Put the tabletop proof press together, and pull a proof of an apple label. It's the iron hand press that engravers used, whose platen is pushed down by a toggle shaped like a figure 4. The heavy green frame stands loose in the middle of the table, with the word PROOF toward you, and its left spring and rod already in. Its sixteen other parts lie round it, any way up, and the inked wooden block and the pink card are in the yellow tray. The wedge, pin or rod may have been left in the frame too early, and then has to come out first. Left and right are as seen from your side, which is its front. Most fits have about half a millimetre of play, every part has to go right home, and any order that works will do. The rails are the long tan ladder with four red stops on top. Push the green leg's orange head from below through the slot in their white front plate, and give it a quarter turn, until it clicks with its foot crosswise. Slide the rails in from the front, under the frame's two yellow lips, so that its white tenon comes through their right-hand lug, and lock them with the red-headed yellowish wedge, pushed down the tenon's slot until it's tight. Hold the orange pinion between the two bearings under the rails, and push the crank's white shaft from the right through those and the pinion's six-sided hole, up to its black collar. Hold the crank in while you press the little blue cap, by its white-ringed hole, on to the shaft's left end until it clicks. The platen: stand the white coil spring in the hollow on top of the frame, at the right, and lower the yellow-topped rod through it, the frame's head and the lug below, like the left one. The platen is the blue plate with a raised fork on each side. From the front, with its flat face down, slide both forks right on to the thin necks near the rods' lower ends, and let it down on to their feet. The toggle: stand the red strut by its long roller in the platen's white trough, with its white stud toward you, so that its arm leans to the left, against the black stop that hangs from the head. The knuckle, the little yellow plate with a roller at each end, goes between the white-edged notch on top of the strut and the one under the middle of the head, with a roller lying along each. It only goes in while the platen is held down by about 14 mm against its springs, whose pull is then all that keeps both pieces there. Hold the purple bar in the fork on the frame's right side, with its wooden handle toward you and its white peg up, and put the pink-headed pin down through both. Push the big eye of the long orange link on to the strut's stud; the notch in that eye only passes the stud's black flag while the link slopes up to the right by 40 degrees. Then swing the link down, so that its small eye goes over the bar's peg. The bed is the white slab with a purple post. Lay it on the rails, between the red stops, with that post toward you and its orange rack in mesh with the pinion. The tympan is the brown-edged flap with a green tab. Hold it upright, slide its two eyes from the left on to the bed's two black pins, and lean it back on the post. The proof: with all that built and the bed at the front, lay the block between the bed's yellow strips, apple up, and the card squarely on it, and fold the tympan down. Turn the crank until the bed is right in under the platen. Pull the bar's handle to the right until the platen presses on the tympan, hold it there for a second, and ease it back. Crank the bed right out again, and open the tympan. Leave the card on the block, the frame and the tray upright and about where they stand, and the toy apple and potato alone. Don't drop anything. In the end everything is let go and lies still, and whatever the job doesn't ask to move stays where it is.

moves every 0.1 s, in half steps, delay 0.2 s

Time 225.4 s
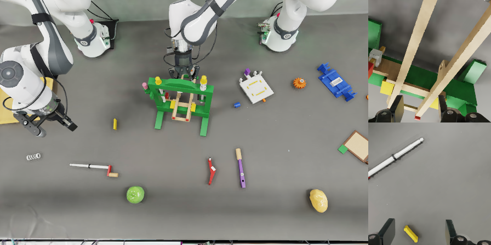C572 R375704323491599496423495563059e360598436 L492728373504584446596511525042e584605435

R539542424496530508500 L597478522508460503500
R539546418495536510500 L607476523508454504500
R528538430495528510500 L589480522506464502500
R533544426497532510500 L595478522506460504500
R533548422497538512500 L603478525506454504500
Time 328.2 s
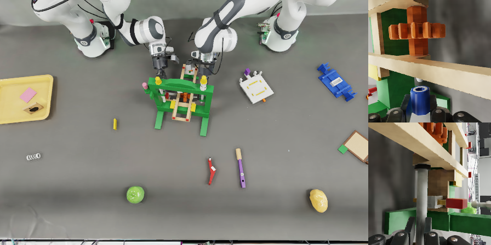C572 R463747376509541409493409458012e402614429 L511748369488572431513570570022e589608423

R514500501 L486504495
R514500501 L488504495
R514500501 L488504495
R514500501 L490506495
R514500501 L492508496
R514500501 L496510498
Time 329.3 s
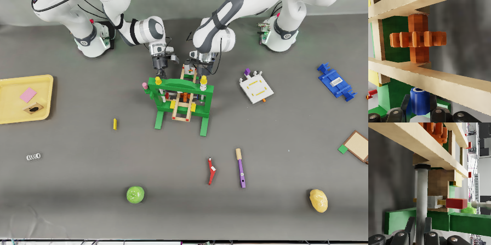C572 R463747376509541409493409458012e402614429 L509749369488572431513570570022e589609422

R514500501 L502496498
R514500501 L502496498
R514500501 L502496498
R514500501 L502496500
R514500501
R514500501
R514500501
R514500501 L502496500
R514500501 L502496500
R514500501 L502496500
R514500501 L502496500
R514500501 L502496500
R514500501
R514500501
R514500501
R514500501
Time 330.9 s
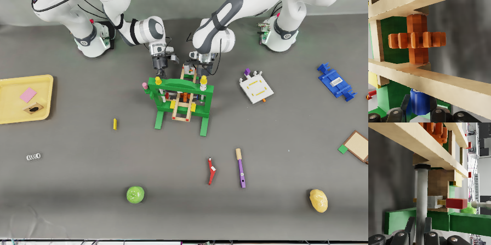C572 R463747376509541409493409458012e402614429 L509749368488572431513570570022e588609422

R514500501
R514500501
R514500501
R514500501 L500500502
R514500501 L498500502
R514500501 L494500502
R514500501 L490500501
R514500501 L488500501
R514500501 L482500501
R514500501 L476500500
R514500501 L472500502
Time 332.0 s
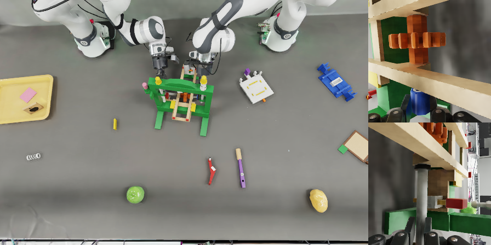C572 R463747376509541409493409458012e402614429 L509749369488572431513570571022e588609422

R514500501 L466500502
R514500501 L464500502
R514500501 L500500500500500500490
R514500501
R514500501
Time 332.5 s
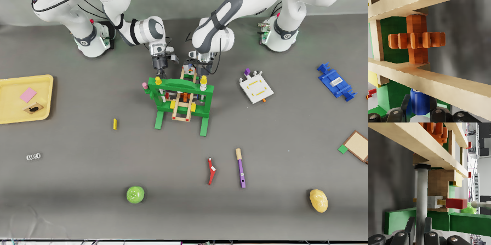C572 R463747376509541409493409458012e402614429 L509748369489572431513570571022e588609422

R514500501
R514500501
R514500501 L502500500
R514500501 L502500498
R514500501 L504500496
R514500501 L504500496
R514500501 L504500494
R514500501 L502500494
R514500501 L502502494
R514500501 L500502494
R514500501 L500502494
R514500501 L500502496
R514500501
R514500501
R514500501 L496502502
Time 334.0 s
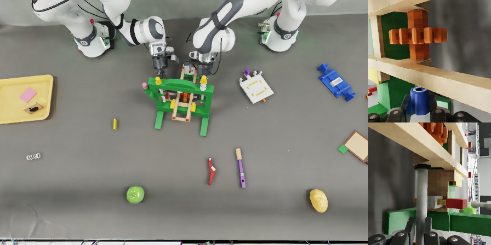C572 R463747376509541409493409458012e402614429 L510748368490572431513570571022e588608422

R514500501 L494502502
R514500501 L496502502
R514500501
R514500501
R514500501
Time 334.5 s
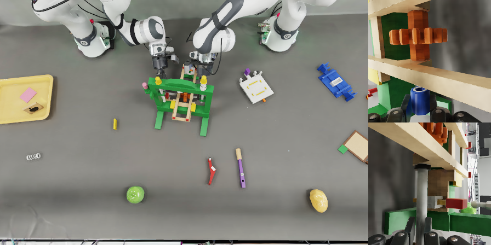C572 R463747376509541409493409458012e402614429 L510748368489572431513570570022e588608422

R514500501
R514500501 L498502502
R514500501 L494502502
R514500501 L492502501
R514500501 L490502503
R514500501 L488502501
R514500501 L484502501
R514500501 L482502501
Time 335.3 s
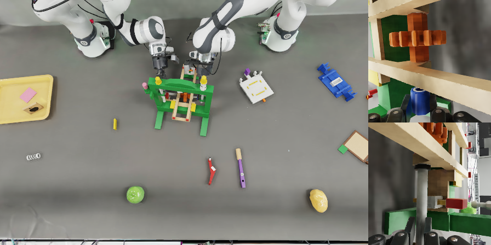C572 R463747376509541409493409458012e402614429 L510748369489572431514570570022e588608422

R514500501 L478502501
R514500501 L472502502
R514500501 L468502504
R514500501 L464502504
R514500501 L500500500
R514500501
R514500501
R514500501
R514500501 L502500500
R514500501
R514500501 L504502498
R514500501 L504502498
R514500501 L506502496
R514500501 L506504494
R514500501 L504504496
R514500501 L502506496
R514500501 L502506498
R514500501 L500504498
R514500501 L500504498
R514500501 L500506498
R514500501 L500504498
R514500501 L500504498
R514500501 L500504498
R514500501 L500504498
R514500501 L500504498
R514500501
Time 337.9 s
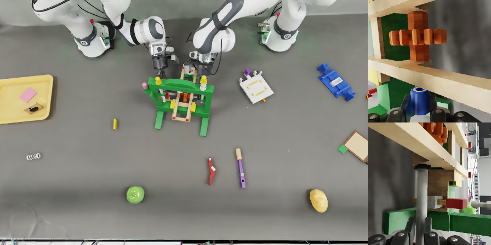C572 R463747376509541409493409459012e402614429 L510749368489572431513570571022e589609422

R514500501
R514500501
R514500501 L496498498
R514500501 L496498498
R514500501 L496498498
R514500501
R514500501
R514500501
R514500501
R514500501
R514500501
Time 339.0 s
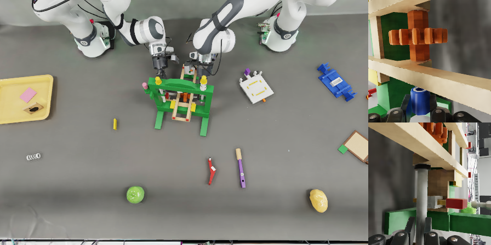C572 R463747376509541409493409459012e402614429 L510749368489572431513570571022e588609422

R514500501 L498500502
R514500501
R514500501 L496500502
R514500501
R514500501 L496500500
R514500501
R514500501
R514500501
R514500501
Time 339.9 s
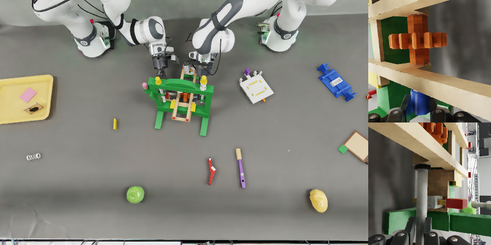C572 R463747376509541409493409459012e402614429 L509749368489572431513570571022e588609422

R514500501
R514500501
R514500501
R514500501
R514500501
R514500501
R514500501 L498500502
R514500501 L496500502
R514500501 L492500503
R514500501 L490500503
R514500501 L486500503
R514500501 L482500503
R514500501 L480498503
